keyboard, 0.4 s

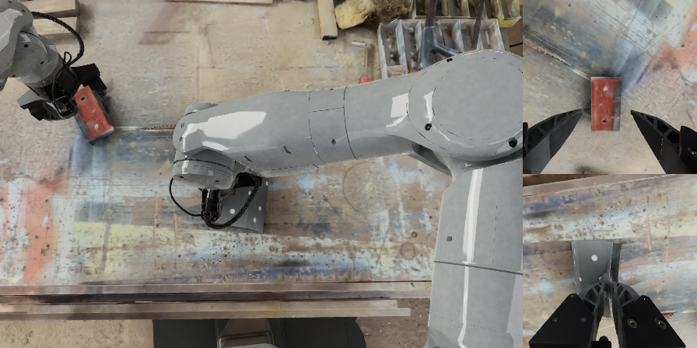R -62 761 172, 0 100 0, -99 0 14, 8. L -357 779 341, 0 100 0, -87 -1 -49, 78. Camera 839, 1 97 25, 100 -2 0

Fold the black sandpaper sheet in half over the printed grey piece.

R> a9 f16 w1 x8
